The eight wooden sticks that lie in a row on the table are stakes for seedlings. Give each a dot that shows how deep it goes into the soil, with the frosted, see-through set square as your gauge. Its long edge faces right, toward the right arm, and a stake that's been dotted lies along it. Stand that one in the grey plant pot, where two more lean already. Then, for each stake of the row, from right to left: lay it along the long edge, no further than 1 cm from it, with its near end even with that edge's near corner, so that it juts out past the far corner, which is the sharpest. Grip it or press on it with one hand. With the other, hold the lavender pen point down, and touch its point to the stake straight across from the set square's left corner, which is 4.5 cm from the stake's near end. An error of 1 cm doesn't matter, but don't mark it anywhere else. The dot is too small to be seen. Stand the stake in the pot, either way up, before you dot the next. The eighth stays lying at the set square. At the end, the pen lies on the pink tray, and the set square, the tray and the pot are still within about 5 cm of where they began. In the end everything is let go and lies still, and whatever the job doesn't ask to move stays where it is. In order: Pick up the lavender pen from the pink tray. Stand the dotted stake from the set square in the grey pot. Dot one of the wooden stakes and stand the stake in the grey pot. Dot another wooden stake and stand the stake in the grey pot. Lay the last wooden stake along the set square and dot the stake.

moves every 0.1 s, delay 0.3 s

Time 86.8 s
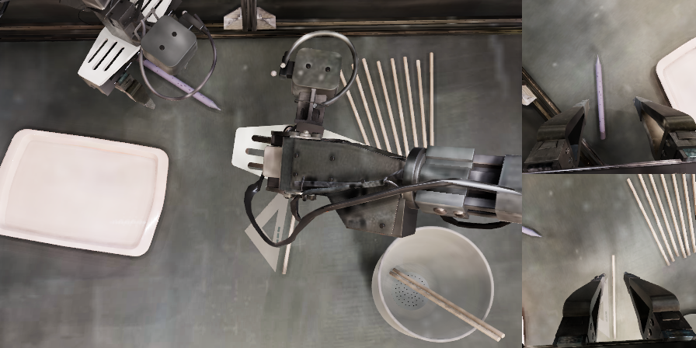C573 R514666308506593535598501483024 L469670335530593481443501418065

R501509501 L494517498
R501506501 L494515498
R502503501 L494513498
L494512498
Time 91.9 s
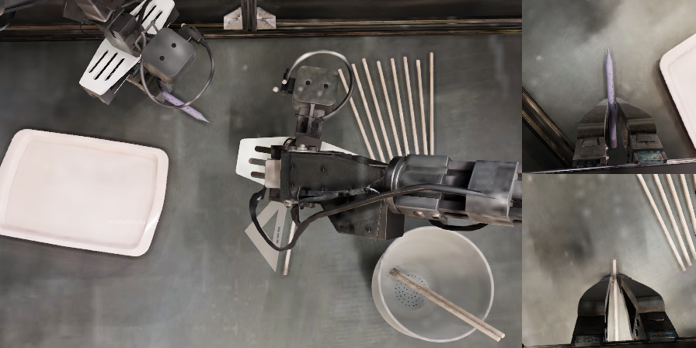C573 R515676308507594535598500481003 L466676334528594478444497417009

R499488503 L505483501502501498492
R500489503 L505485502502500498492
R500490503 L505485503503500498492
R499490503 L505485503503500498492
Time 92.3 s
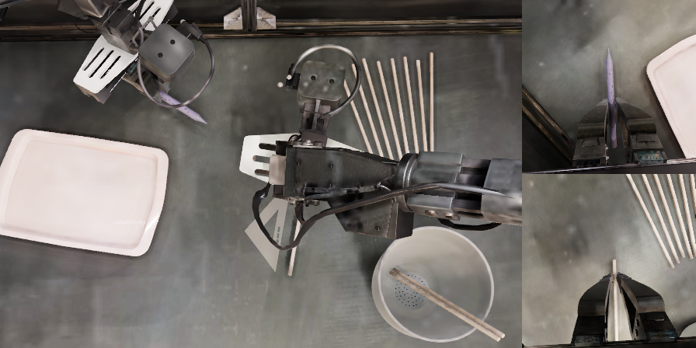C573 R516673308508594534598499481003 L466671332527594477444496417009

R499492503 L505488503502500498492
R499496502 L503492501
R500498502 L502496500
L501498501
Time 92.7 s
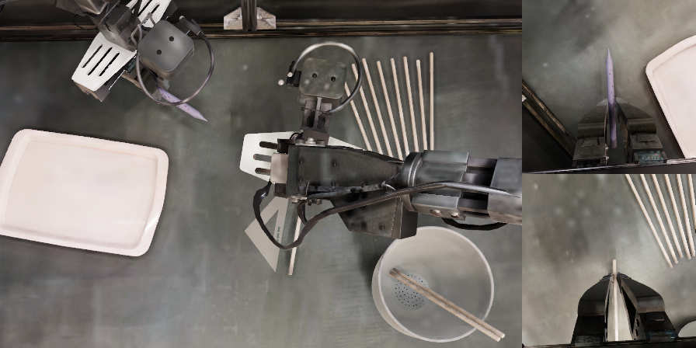C573 R516671308507594535598500482003 L467669332528594478444497417009

hold
hold
hold
hold
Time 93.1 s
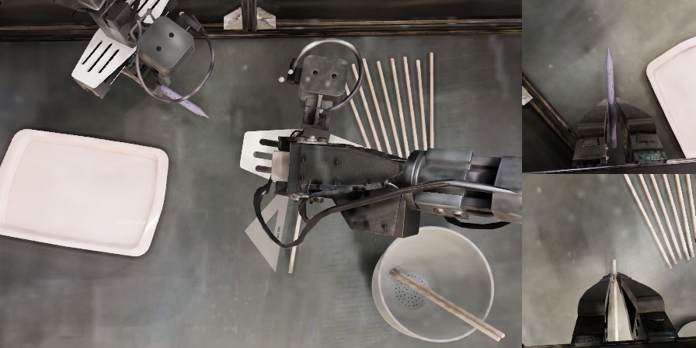C573 R516670308506593535598501482003 L467667333529594479444499417009

R500487498504498499497 L501498494504502501492
R501473497509497498497 L501496488508504502492
R500462494512495497497 L501495483512506503492
R498460490513494496497 L500495481513506503492
R497459490513494496497 L499496481513506504492
R497458492514495497497 L498497482512506504492
R496456493514495498497 L499497483512506504492
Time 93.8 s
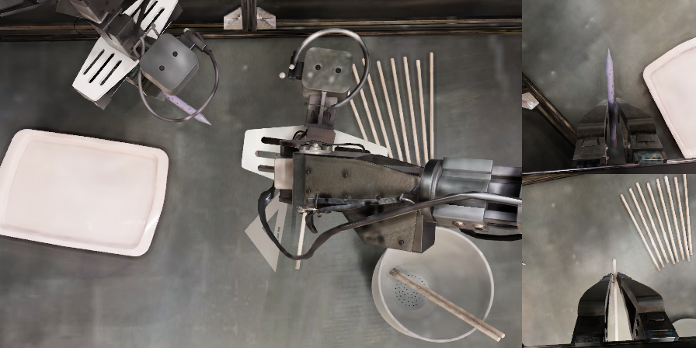C573 R517661308507589545599500486003 L469665329527596488440506420009

R495454493514494498497 L498498483513506504492
R494468494510496499497 L498500489509505503492
R496468492511496500497 L499500488509505503492
R499465491513495499497 L498499487511505504492
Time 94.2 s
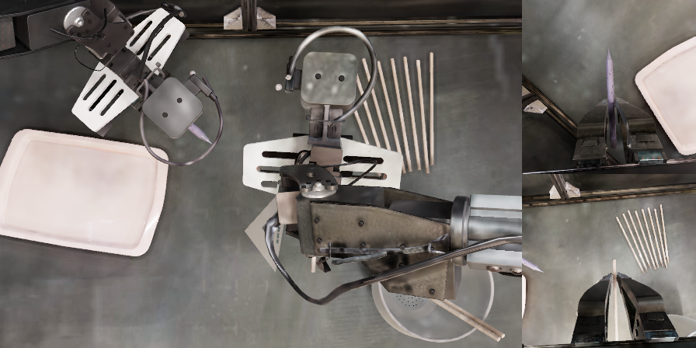C573 R518649306508582557600496491003 L470662324523597499435515425009

R500462489514494499497 L500498484513506504492
R506465484514494498497 L502498482514507505492
R512467482515494497497 L501498483515507505492
R511472484514494498497 L500499486513507504492
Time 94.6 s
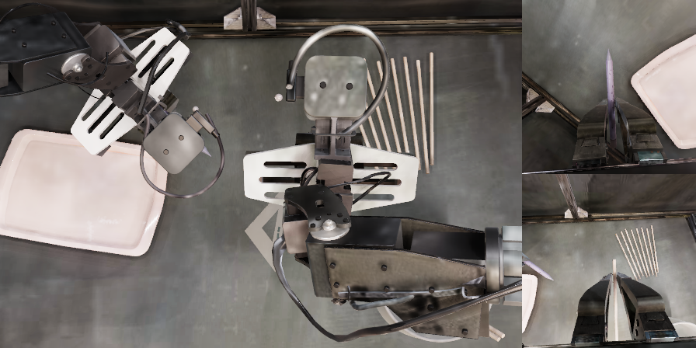C573 R518635304506571570600495497003 L471659319521597512430524432009

R514474482515493498497 L502499485513507504492
R518476480516493497497 L502500485514507505492
R517478479514493497497 L502499486514507505492
R519482477515493497497 L504499485515508505492
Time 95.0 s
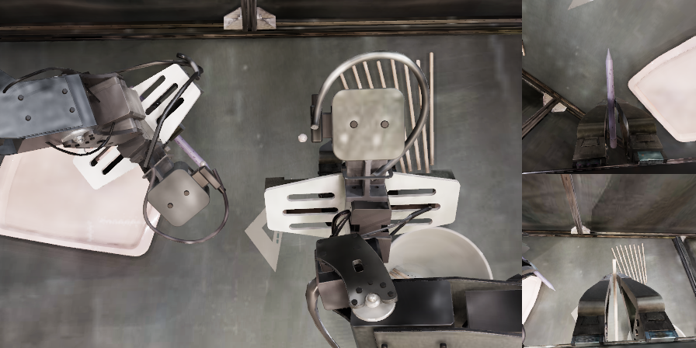C573 R523623299502559581600493503003 L473657313519595527425531442009

R522484475517493498497 L504498485516508505492
R517489479514494498497 L503500488513507505492
R515501477516493498497 L505500486515508506492
R518512475519493497497 L506499485518508506492
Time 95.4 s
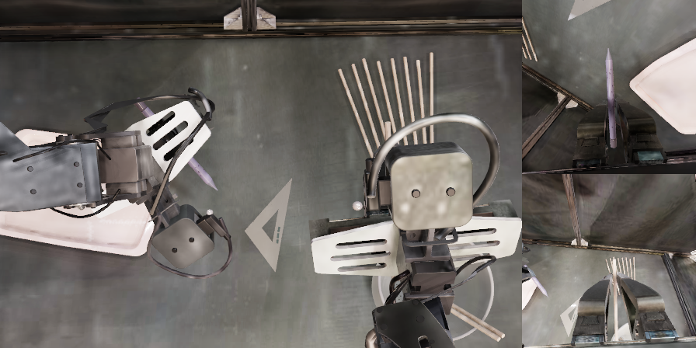C573 R530615293497544590599489509003 L475654307518589541420537453009

R512525475518494497497 L507501483518509507492
R504535479515495497497 L506504485516509507492
R501542484513497496497 L504506489515507507492
R500530489509498496497 L501507495510505506492
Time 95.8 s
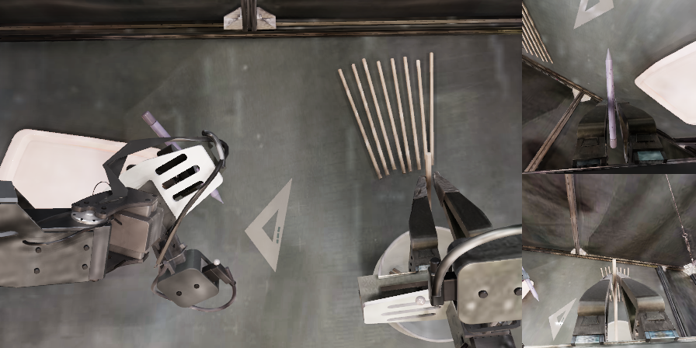C573 R537615285490526596598487513003 L479651302519581555415542467009

R499531490508498497497 L503507494510505506492
R499536490509498498497 L504507493512505506492
R498543489510498497497 L506507489514506506492
R499530491507498497497 L504507492510505505492
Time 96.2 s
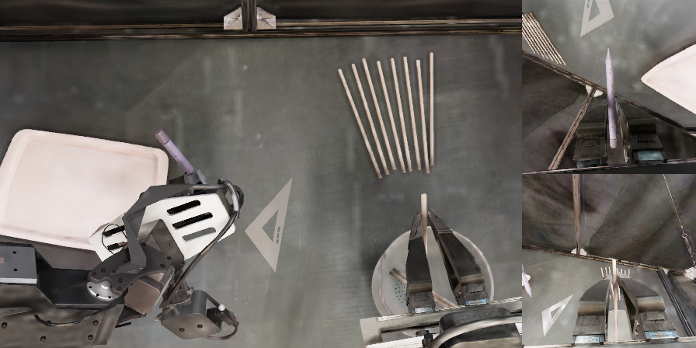C573 R538626281488514598598484514003 L481649297521573565412543480009

R500516495504498497497 L507504491513506505492
R501507497503499498497 L510503489517507506492
R501506498 L514502484520509507492
R501506498 L516500484520509506492
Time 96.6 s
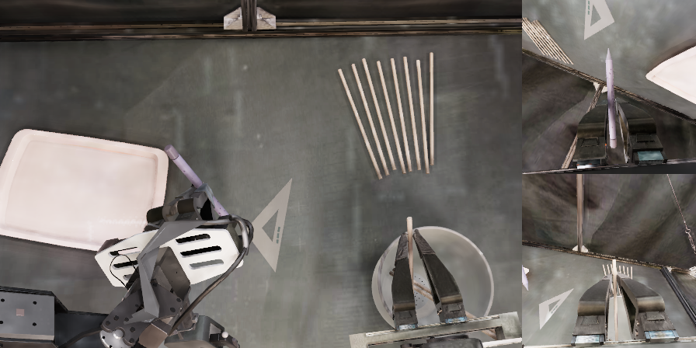C573 R538636278487507599597483514003 L484648293522565572410542490009

R500505497 L512501490515506505492
R501503498 L510505494512504504492
R501502499 L511507497509504503492
L510509497508503503492
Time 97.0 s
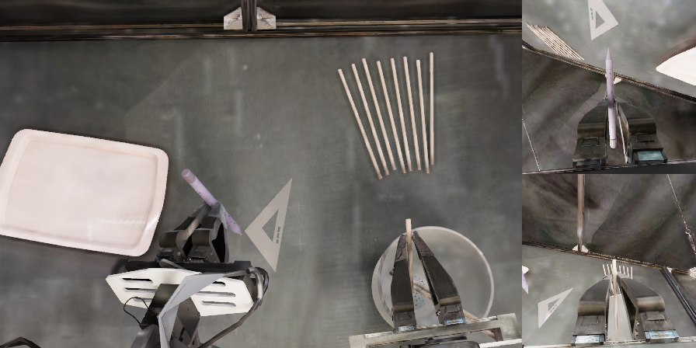C573 R538637278486506599597482515003 L487648289525553581407537505009

L509508497507503502492
L508508497507503502492
L508508498506503502492
L508508498506503503492
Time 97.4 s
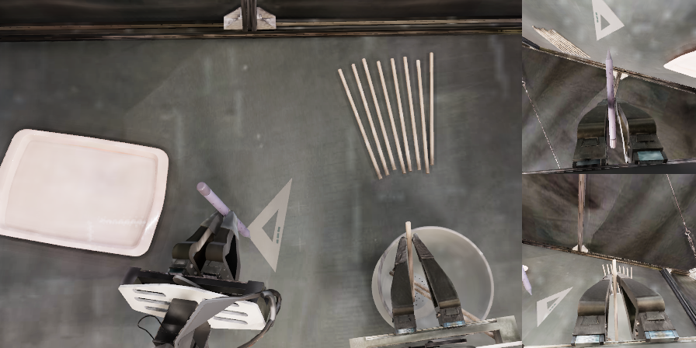C573 R538638278486505599597481515003 L491648286527546585407534512009

L507507499505502502492
L505506499504502502492
L502506500503501502492
L501505501503501502492
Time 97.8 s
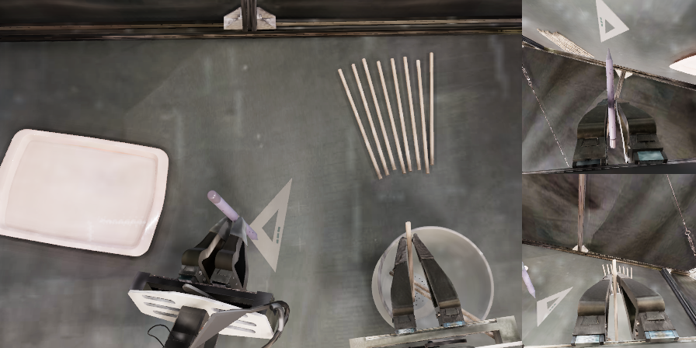C573 R538638278486505599597481515003 L493649285529542586407533515009

L501505501503501502492
L501505501503501502492
L501505501502501502492
L501503501
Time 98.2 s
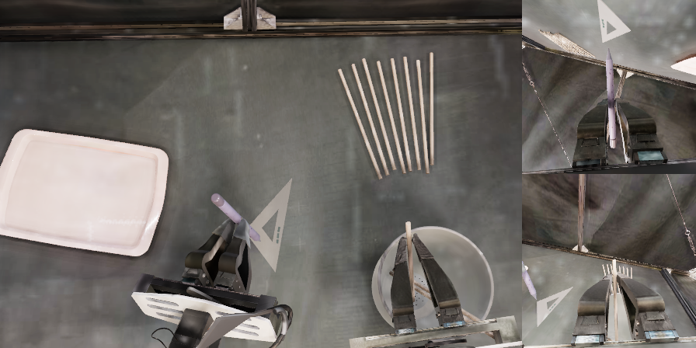C573 R538638278486505599597481515003 L494649285529541587407532516009

hold
hold
hold
hold
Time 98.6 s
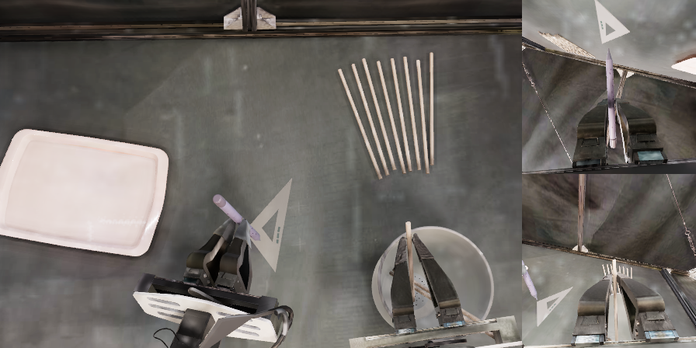C573 R538638278486505599597481515003 L494650285529540587406531517009

hold
hold
R500500500500500500514
R500500500500500500507
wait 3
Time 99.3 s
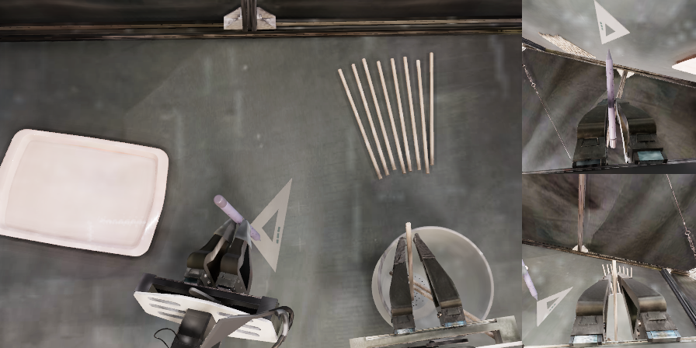C573 R538638278486505599597481515009 L494651285529539587406530518009

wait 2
R503495505496502502500
R504491510492503503500
R507484517486505506500
R510480523483508507500
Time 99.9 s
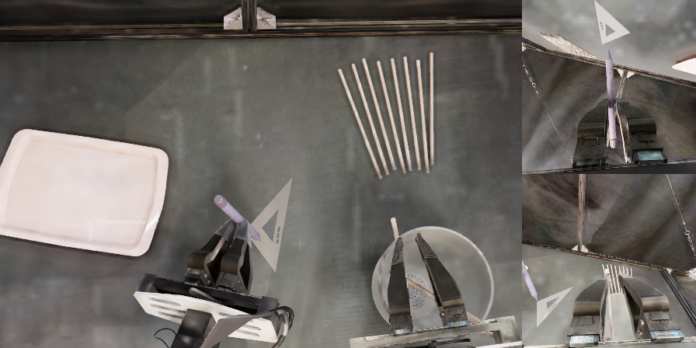C573 R538638278486505599597481515010 L494651285529539587406530518009

R511480527481508508500
R511483528481508508500
R511488531480507508500
R511492532480507507500
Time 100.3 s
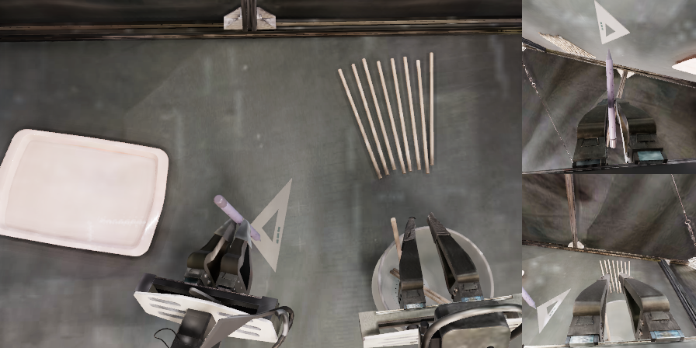C573 R541633283491520598599488511010 L494651285529539587406530518009

R512500535480506506500
R512506537481505505500
R507506528486503504500
R508511527488502503500
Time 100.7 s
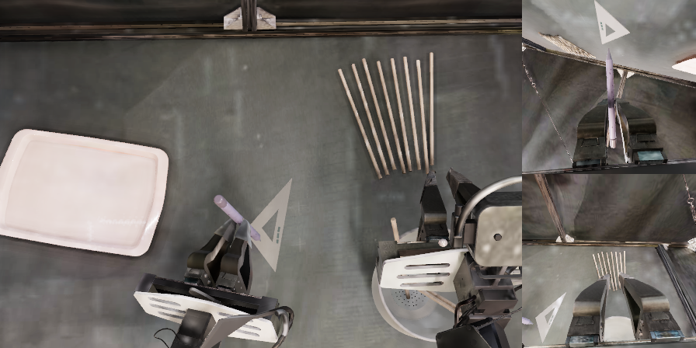C573 R545630292497540592600496505010 L494651285529539587406530518009

R507515529487501502500
R509517532486502502500
R512517534486503502500
R510517534486502502500
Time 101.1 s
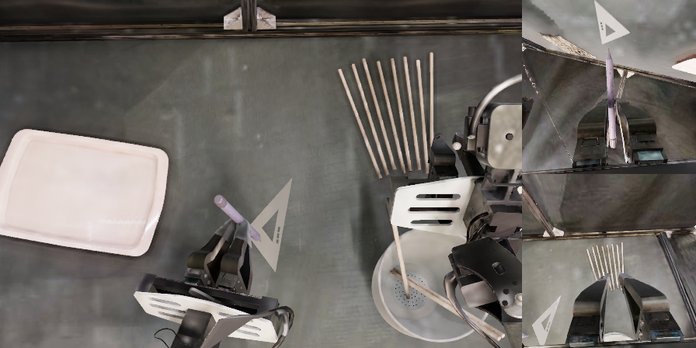C573 R549634304500559581600500500010 L494651285529539587406530518009

R509516533487502503500
R508516534487502503500
R506516535486502503500
R504514535487502504500
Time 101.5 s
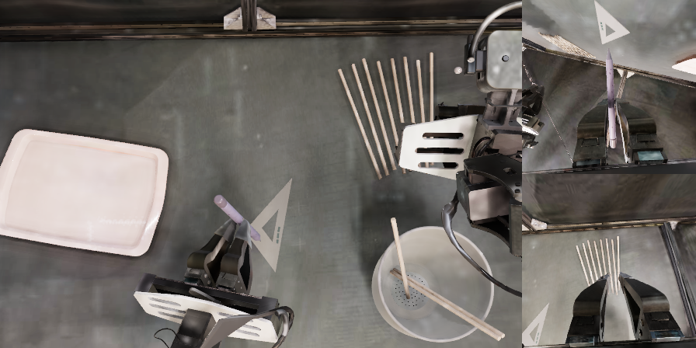C573 R554641315503572569600500497010 L494651285529539587406530518009

R504515536488503504500
R503517536488503504500
R503518536489502504500
R501521533491502505500
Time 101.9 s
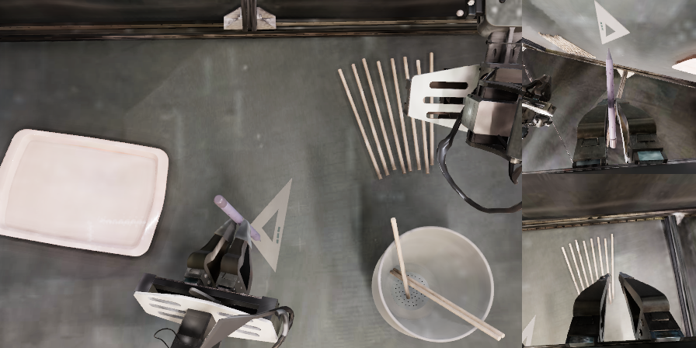C573 R558648324504582557600498495010 L494651285529539587406530518009

R500525530493502504500
R498524527495501504500
R497514522498501503500
R496511518500500503500
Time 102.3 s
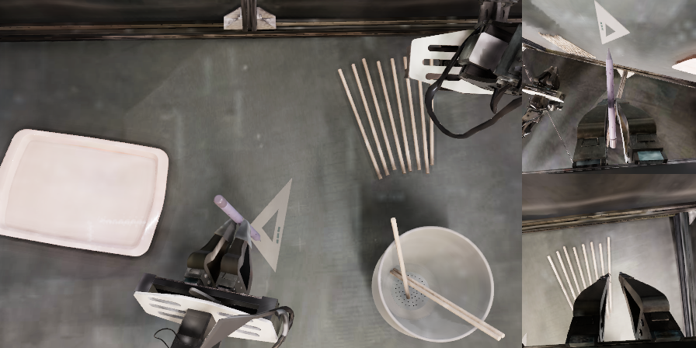C573 R561657334505590543600498492010 L494651285529539587406530518009

R494511516501500503500
R494510515501499503500
R495508514501499503500
R496505514502500503500
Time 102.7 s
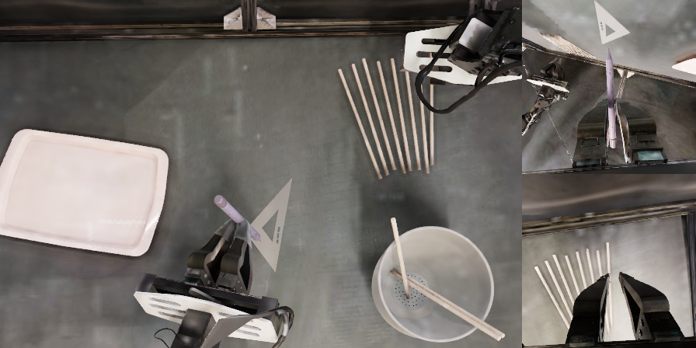C573 R562667339505593536600498490010 L494651285529539587406530518009

R495503513502500503500
R495501513502500502500
R496501513503500502500
R496500513503500503500
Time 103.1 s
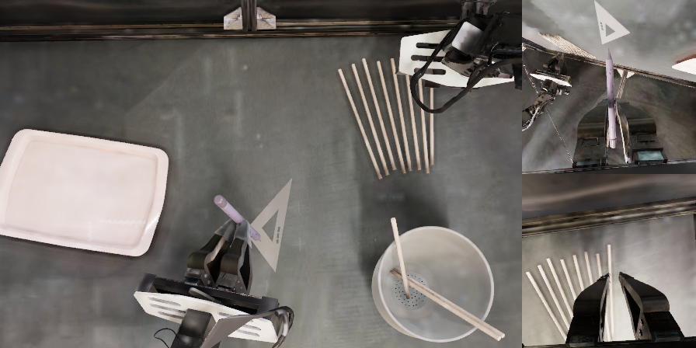C573 R562672340505594534600498491010 L494651285529539587406530518009

R495500513503499503500
R496498511502500503500
R496496510502500502500
R495494510503500502500
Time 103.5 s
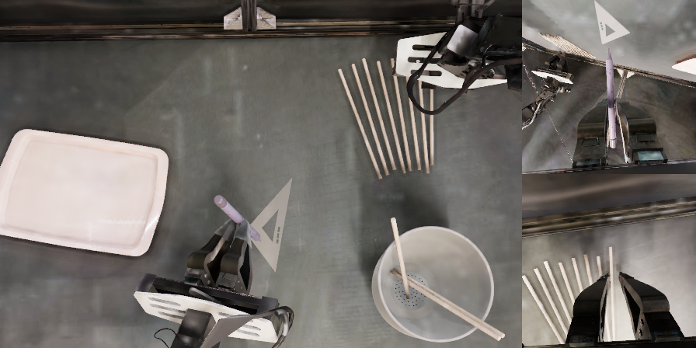C573 R562675341505594534600498491010 L494651285529539587406530518009

R496493510503500502500
R495493510502500502500
R495493510502500502500
R497495507
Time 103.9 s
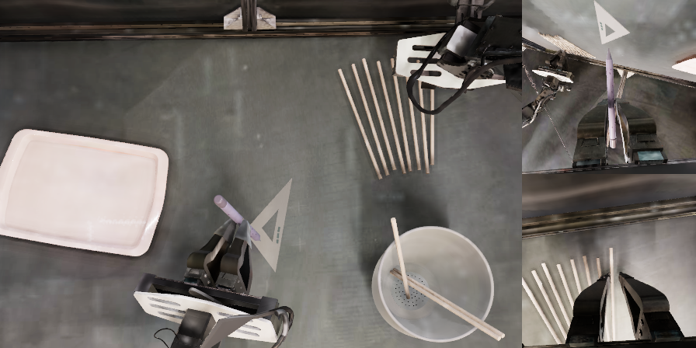C573 R562676341505594534600498491010 L494651285529539587406530518009

R498497504
R499498503
R499498503
R499499501
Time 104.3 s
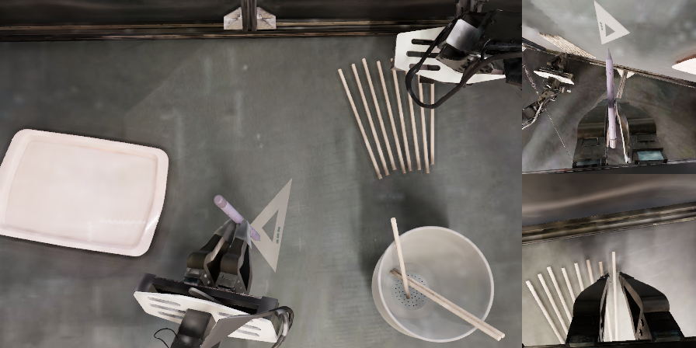C573 R561674343504594535600500490010 L494651285529539587406530518009

hold
hold
hold
hold
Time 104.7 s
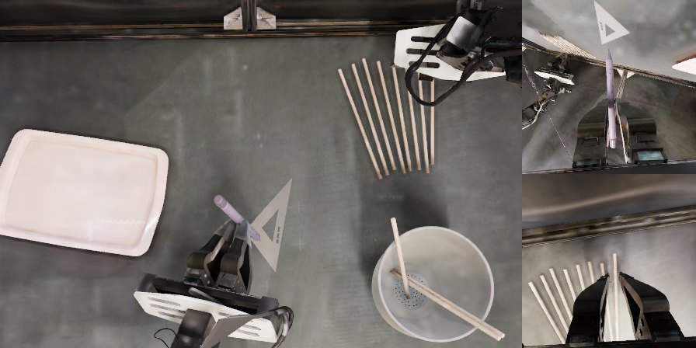C573 R561674344503593536600500490010 L494651285529539587406530518009

R501502500
R502504500
R503507500
R503510499
R504511498
R504511497
R504508496
R505507495
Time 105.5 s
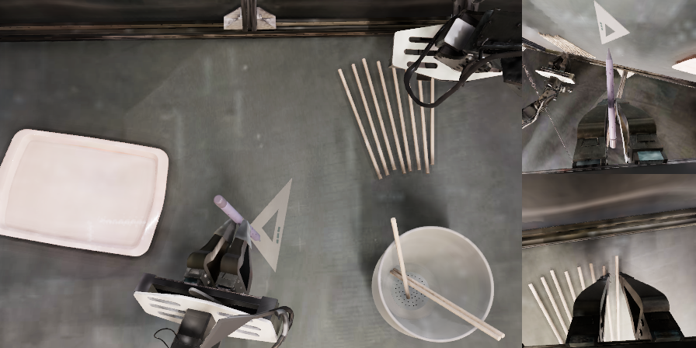C573 R560675345502593537600501492010 L494651285529539587406530518009

R506507495
R506507495
R505507495
R506507495
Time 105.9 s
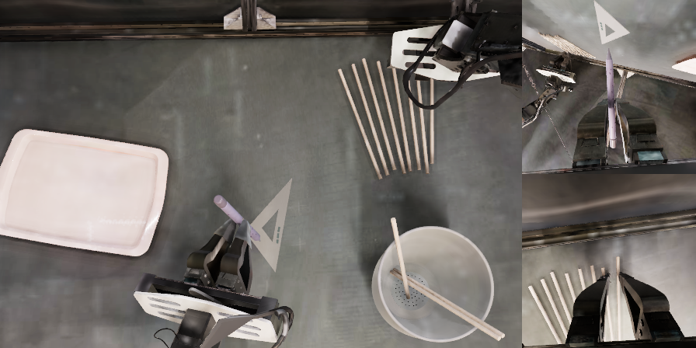C573 R560676345502593538600501492010 L494651285529539587406530518009

R506507495
R506507495
R505506495
R506507495
R506507495
R505507495
R505506495
R505507495
R505507495
R505502495
R505496494
R505489495
R504481497
R502486500
R500493502
R499499503
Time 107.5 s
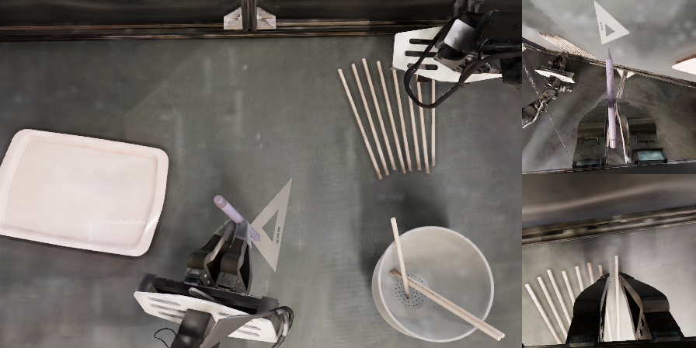C573 R561675344503593535600500491010 L494651285529539587406530518009

R498501503
R499500502
hold
hold
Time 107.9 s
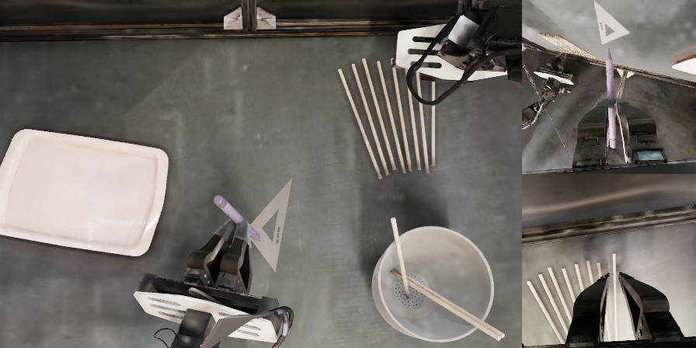C573 R561674344503593535600500491010 L494651285529539587406530518009

hold
R502503500
R503504499
R503507499
R504510497
R503511497
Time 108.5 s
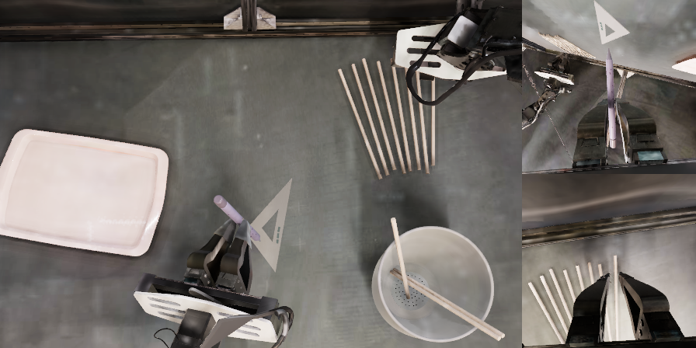C573 R561674344503593536600501491010 L494651285529539587406530518009

R503510497
R503507496
R503504497
R503505496
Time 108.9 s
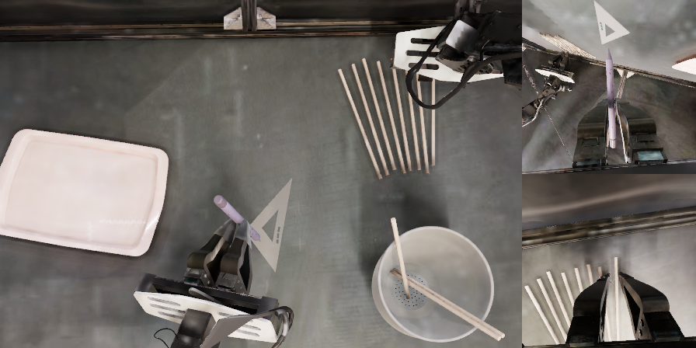C573 R561676345502593537600501491010 L494651285529539587406530518009

R504505495
R504505496
R504505496
R503504496
R503504496
R503504496
R504504496
R503504496
R504505496
R503504495
R503504496
R504504496
R503504495
R502503498499500500490
R500501500499500500490
R502501499
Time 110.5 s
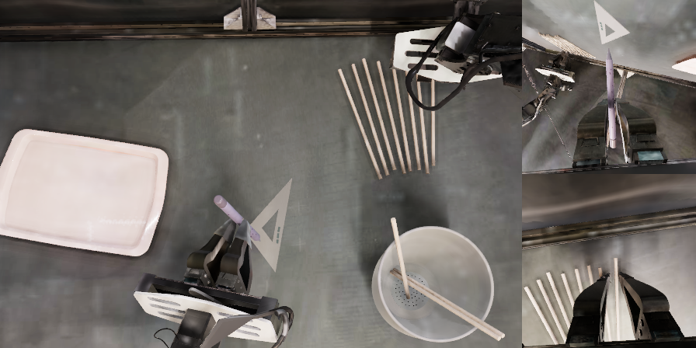C573 R561677345502593537600501491010 L494651285529539587406530518009

R502501500
R501492498
R498481497
R486479489500501499497
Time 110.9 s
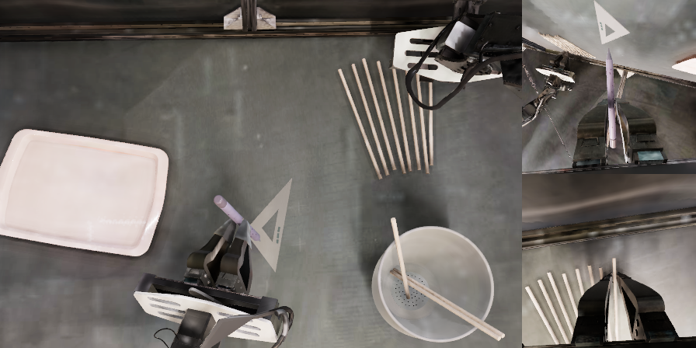C573 R561677345502593537600502491003 L494651285529539587406530518009

R473478483501501501497
R468481483
R465485481502500501497
R464488479503501501497
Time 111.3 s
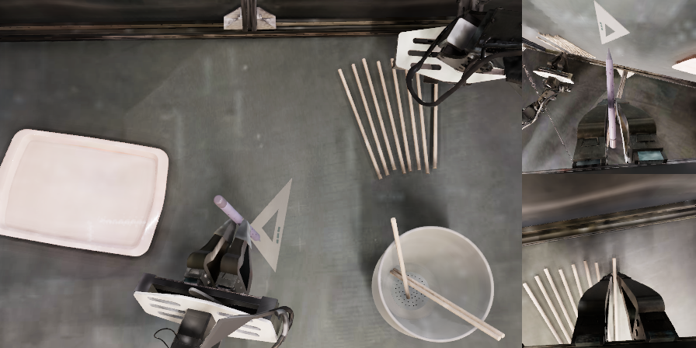C573 R561674342505594534599499488003 L494651285529539587406530518009

R464490479
R463493476502499501497
R463494476501500501497
R465496477
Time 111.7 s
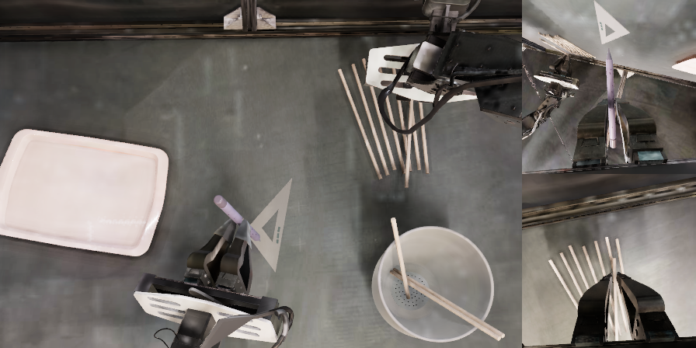C573 R552672335506594535599499486003 L494651285529539587406530518009

R464495476501500500497 L502502501500499500492
R463495475501501501497 L504504502498497500492
R464495475 L505505502498496500492
R464496474501501500497 L507507504497494500492
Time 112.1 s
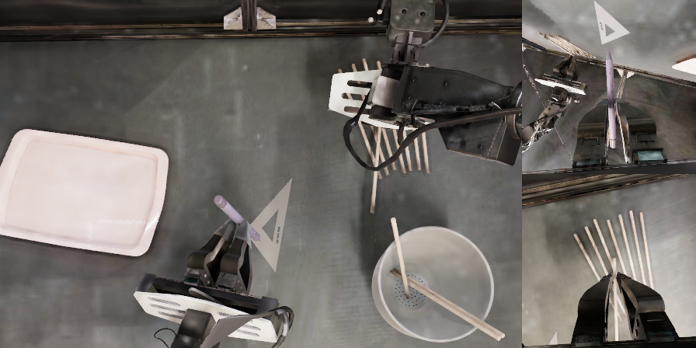C573 R540671326505593536599500485003 L494651285529539587406530518009

R465495476 L507509505496494501492
R468495477 L508508505496494500492
R476495483 L506506504497495500492
R479499488500500501497 L505506504497495500492
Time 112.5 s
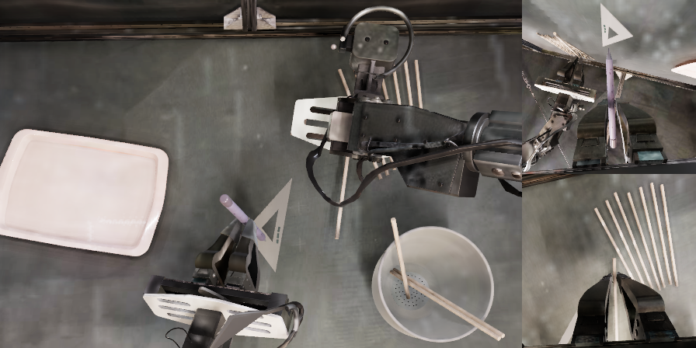C573 R529670317506593536598500483003 L496652285525542587406531513009

R481502493 L505506503497495500492
R483504494 L505506503497496500492
R484503493 L505505503497496500492
R486502494 L505504502498497500492
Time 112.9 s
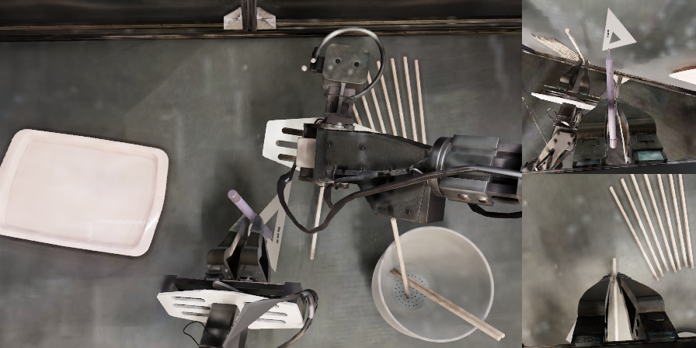C573 R522671312507593536598500482003 L498654287520545587405531506009

R487500495 L504504502498497500492
R488499495 L503504502
R489500495 L504504502498498500492
R488500495 L504503502
